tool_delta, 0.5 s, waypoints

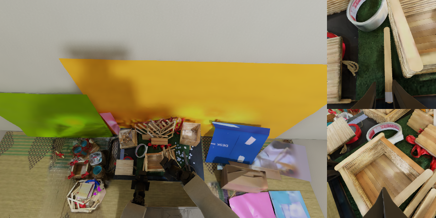R -11 998 240, -67 55 49, 59 1 81, 0. L -132 1068 197, -3 58 81, 98 16 -8, 20. Base. Camera 1083, 0 84 54, 100 0 0

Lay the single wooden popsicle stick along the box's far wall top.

R500500500 L498502495500499500501 B500500500
